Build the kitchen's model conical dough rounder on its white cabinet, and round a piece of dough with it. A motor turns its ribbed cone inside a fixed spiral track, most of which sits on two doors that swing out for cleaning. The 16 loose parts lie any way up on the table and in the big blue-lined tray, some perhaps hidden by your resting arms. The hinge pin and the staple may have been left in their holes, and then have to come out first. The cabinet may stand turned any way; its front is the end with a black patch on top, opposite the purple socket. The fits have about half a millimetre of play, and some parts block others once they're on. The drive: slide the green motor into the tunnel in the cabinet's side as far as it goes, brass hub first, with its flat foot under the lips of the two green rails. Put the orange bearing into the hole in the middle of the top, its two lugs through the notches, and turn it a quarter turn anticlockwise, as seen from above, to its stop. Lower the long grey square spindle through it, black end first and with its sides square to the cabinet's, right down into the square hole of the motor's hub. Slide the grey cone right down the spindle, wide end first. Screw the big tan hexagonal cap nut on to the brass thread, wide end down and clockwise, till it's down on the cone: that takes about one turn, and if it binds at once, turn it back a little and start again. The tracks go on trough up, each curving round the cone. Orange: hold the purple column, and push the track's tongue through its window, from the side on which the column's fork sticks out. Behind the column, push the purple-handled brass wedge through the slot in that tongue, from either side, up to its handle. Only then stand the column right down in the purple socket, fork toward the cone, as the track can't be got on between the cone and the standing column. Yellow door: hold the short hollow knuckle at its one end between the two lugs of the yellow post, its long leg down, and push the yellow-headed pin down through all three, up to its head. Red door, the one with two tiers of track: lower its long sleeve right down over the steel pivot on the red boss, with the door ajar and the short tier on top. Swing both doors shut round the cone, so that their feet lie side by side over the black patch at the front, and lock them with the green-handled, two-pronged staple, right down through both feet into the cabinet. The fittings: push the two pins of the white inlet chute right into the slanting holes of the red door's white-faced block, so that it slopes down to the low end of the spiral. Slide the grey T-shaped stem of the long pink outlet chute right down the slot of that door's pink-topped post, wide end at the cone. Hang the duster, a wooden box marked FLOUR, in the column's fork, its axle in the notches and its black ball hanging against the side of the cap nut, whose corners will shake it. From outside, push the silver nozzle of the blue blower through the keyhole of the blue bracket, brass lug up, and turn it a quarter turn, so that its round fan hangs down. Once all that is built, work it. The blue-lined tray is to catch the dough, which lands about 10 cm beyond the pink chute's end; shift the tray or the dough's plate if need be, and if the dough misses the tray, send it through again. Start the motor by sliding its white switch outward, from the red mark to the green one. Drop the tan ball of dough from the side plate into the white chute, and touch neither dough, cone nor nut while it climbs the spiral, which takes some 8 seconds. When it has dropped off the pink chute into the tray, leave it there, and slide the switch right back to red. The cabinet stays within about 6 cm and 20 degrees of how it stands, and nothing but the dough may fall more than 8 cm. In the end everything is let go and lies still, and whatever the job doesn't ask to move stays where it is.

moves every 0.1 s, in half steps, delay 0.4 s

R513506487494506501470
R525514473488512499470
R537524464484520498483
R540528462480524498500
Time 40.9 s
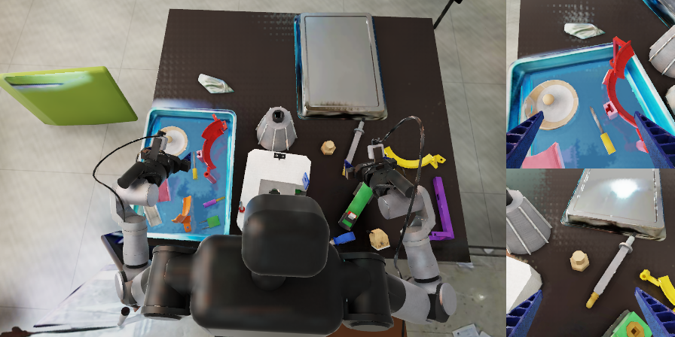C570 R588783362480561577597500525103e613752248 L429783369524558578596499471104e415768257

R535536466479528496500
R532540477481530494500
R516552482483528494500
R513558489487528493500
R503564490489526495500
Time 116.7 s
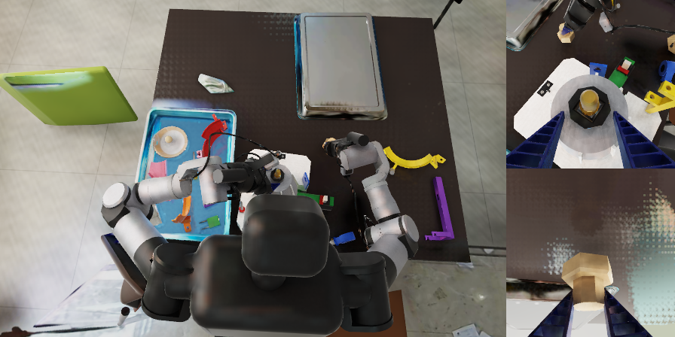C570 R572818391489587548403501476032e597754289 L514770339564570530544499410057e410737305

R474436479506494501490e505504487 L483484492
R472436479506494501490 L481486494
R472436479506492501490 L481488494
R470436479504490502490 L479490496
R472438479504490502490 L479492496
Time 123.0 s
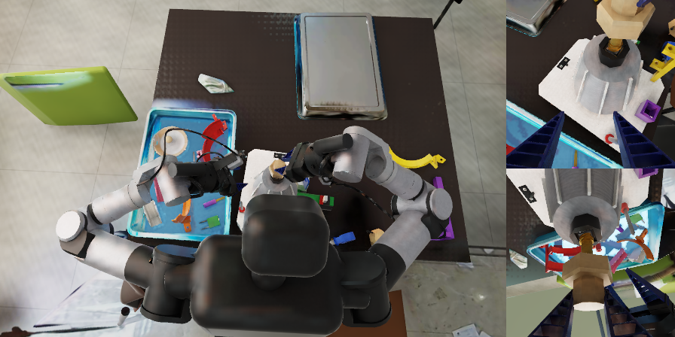C570 R515750340451585519461498408032e605723303 L489765337564570530543499410057e390726285

R502514500
R502516500
R500518500
R500516498
R500516498
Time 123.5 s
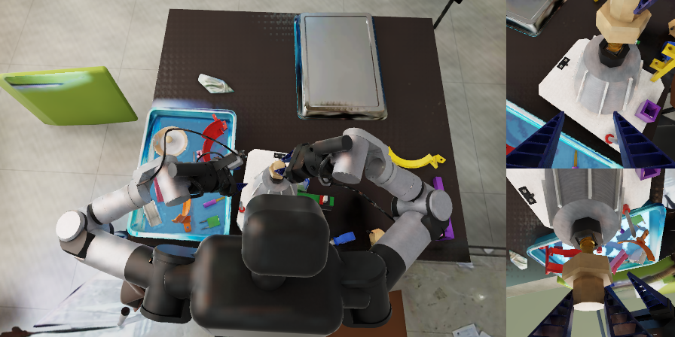C570 R515752340451585519461498408032e606725303 L489765337564570530543499410057e390726285

R502516498
R502516498
R502516500
R500516498
R500516498
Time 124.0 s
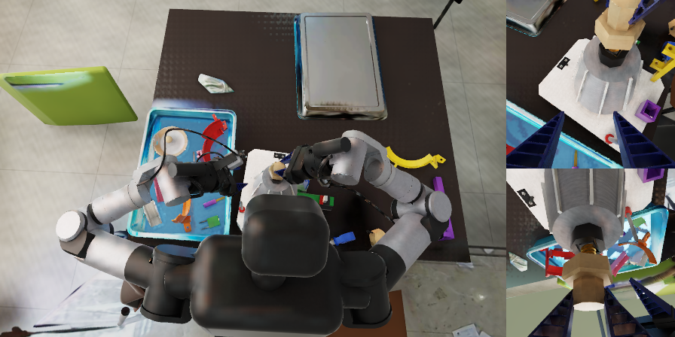C570 R515756340451585519461498408032e606726302 L489765337564570530543499410057e390726285

R502514498
R502514500
R502514500
R502516498
R500500500500500500490
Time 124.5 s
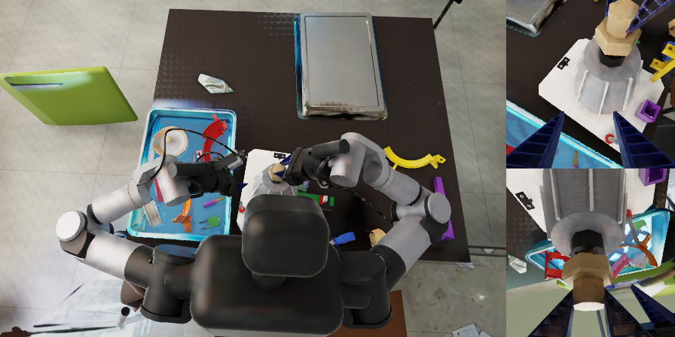C570 R515758340451585519461498408032e607728301 L489765337564570530543499410057e390726285

R500500500
hold
hold
hold
R500502500500500500520
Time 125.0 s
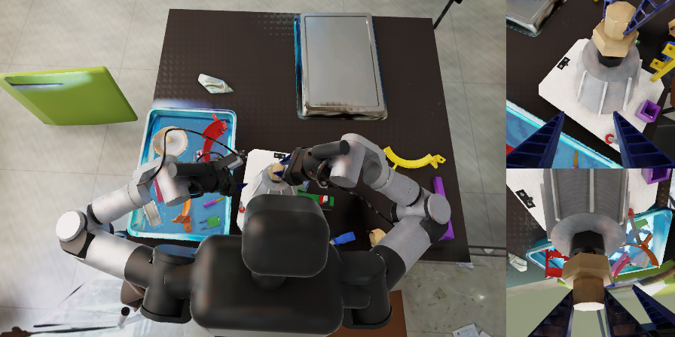C570 R514759340451585520461499408032e607729300 L489765337564570530543499410057e390726285

R500502500500500500520
R500502500500500500516
hold
hold
hold
hold
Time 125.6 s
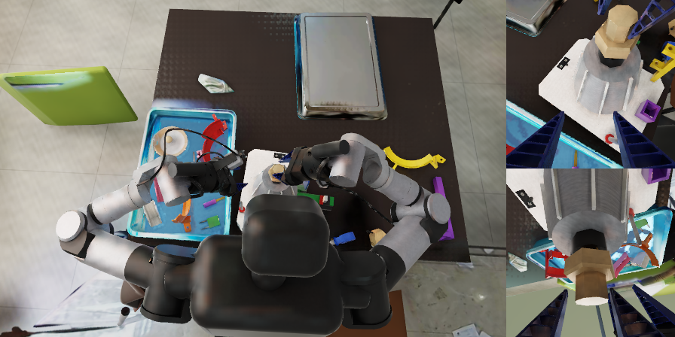C570 R514759340451585520461499408049e607728300 L489765337564570530543499410057e389726285

R506492497 L490490505
R512482495 L483480508502500502500
R522468496 L476472519506500503500
R523460494 L472470521509500505500
R518462496496500484500 L474478521506498503500
R510468499491500471500 L480484518504500502500
R496474504491498469500 L485490514
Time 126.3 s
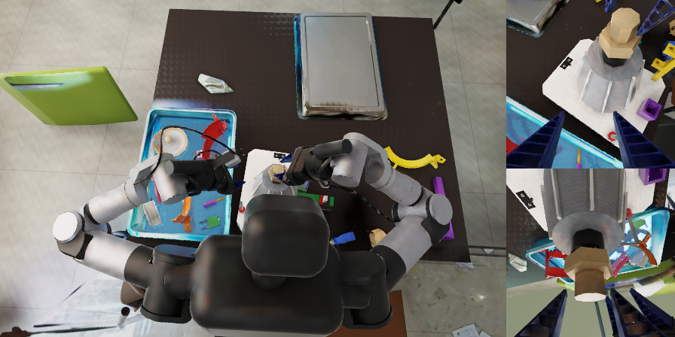C570 R516757339450585519461498408050e607727301 L487762338564570531543501410057e389724284

R492484505491498471500 L489492511502500502500
R488492505489498469500e440424542 L489496509
R487496507489500469500e435420537 L489496509
R489500509491502471500 L491498509500498502500
R490504505492500477500 L493500509
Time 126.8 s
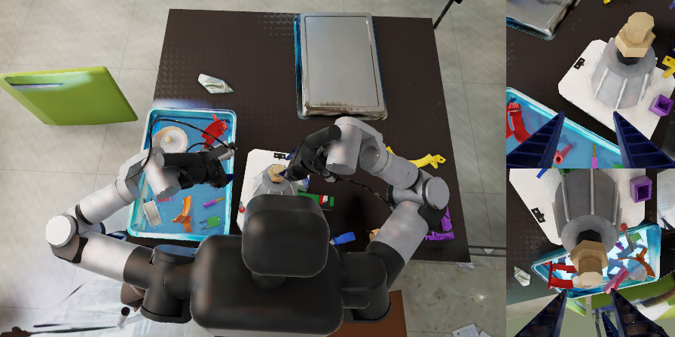C570 R519749339468594513461499408050e599715310 L482758343562570534543506410057e387719283

R492504505494500483500e461458510 L493500509
R496506502495500486500e474456503 L495502507
R500506504497500486500 L497504506
R498508502497500488500 L499506506502500500500
R498506502497500492500 L498502504
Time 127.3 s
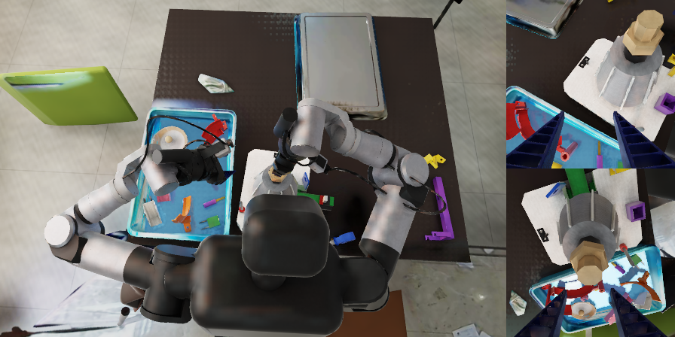C570 R515750339491600504462500408050e584702318 L480757345561571535543508410057e387719283

Re498474496
Re503474494
R504496504
hold
hold
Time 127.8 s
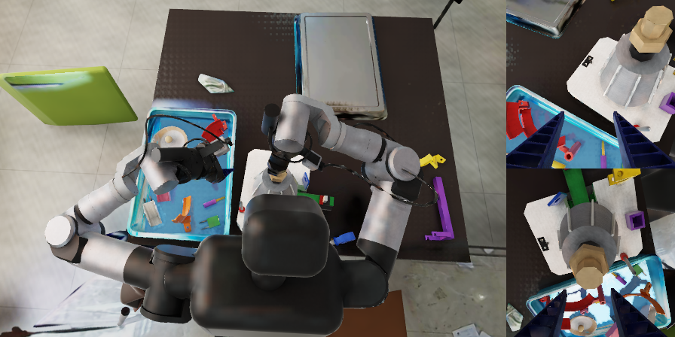C570 R515752340500600500462500408050e578697319 L479758347561571536544509410057e387719282

R506514499
R508526497
R508530495
R506524495500498500500e511484493
R506520497e511478493
R506510501
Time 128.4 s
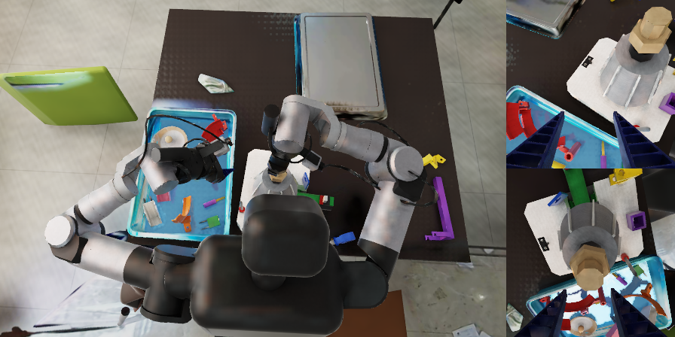C570 R515752340501600501462501408050e579694319 L479758347561570536543509410057e387719282

R502508500
R502510500
R502514500
R502514500e502488498
R500512498e502486496
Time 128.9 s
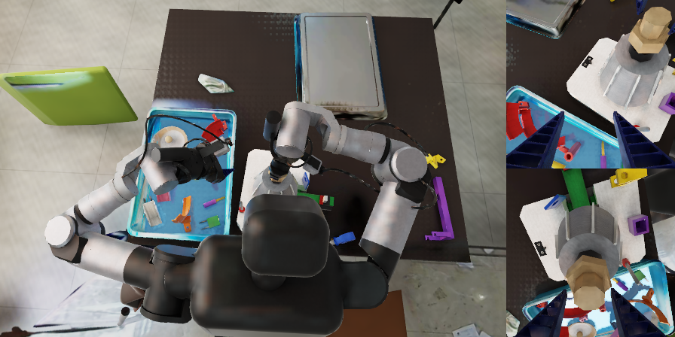C570 R516758339501600500462501407050e581693318 L479758347561570536543509410057e387719282

R502504502500500498460
R502500500500500500460
R500498500500500500464
R500500500500500500469
R500500500500500500468
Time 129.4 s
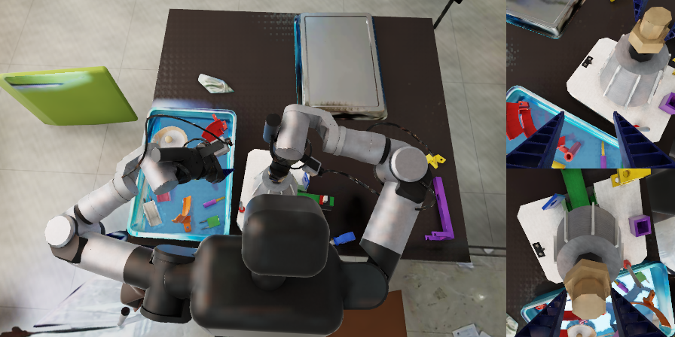C570 R516761339501600500463500407043e581692317 L479758347561570536543509410057e387719282

R500500500500500500468
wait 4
R500500500500540500490
R500500500500580500490
R502498502502588500490
R502498502502588498490
R502500500502548498490
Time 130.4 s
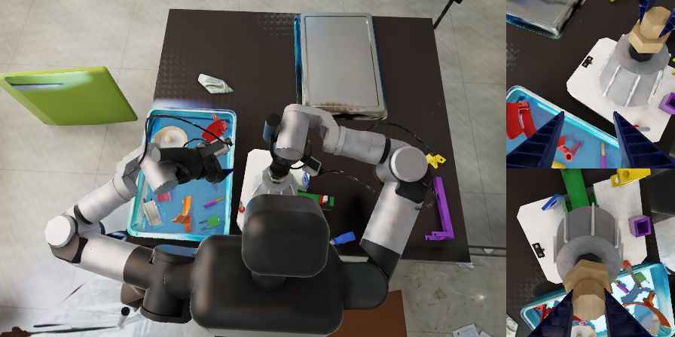C570 R516761339501600500456500410032e581692317 L479758347561570536543509410057e387719282

R500500500500508500490
R500500500
R502504502
R500500500
R500500500
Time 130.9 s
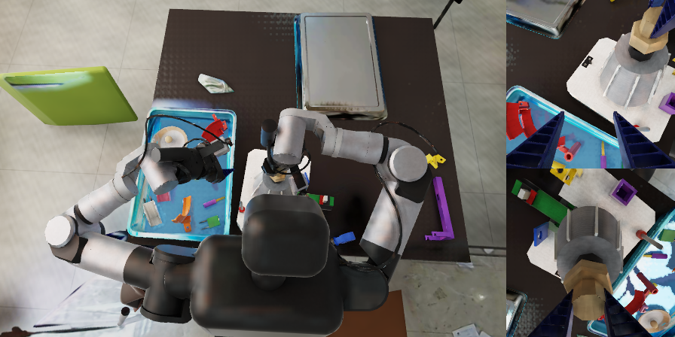C570 R516761339501600500412501453032e580689317 L479758347561570536543509410057e387719282

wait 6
R500500500500500500520
R500500500500500500520
R500500500500500500517
hold
hold
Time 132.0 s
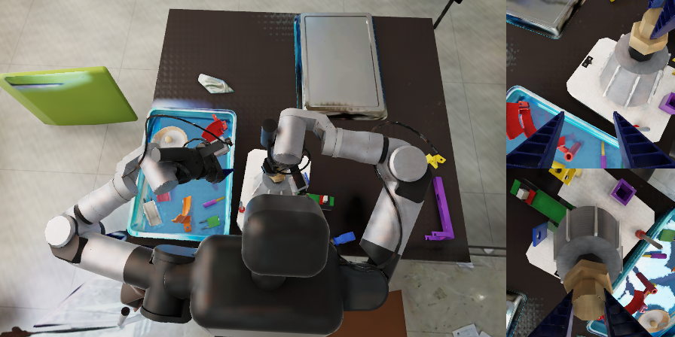C570 R516761339501600500412500453032e580689317 L479758347561570536543509410057e387719282

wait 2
R500498500
R500496500
R500496500500454500500
R500498498500410500500
R500500500498402502500
R500500500498402502500
R500500500498402500500
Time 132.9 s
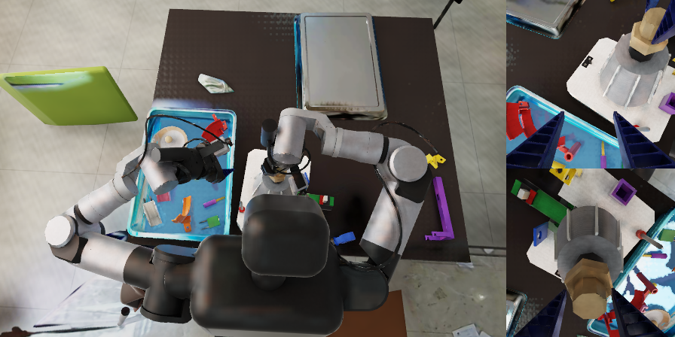C570 R516761339501600500416501446051e580689317 L479758347561570536543509410057e387719282

R498500498498400500500
R498500498498402502500
R498502500498402502500
R498502500498400500500
R498500500498402500500
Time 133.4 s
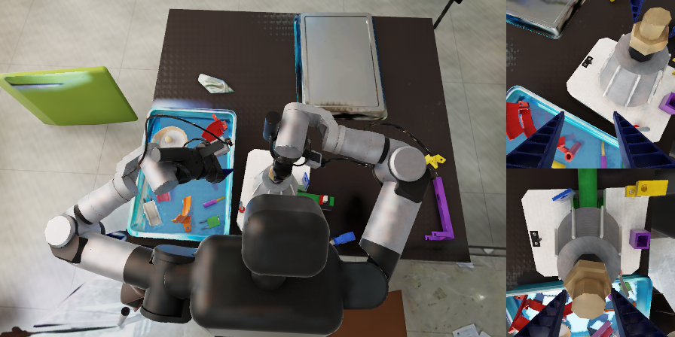C570 R516761339501600500496501400051e580693318 L479758347561570536543509410057e387719282

R498498500498402500500
R498500500498400502500e484492502
R498500498498400502500e486488501
R500500502500402500500
R500500500500402500500
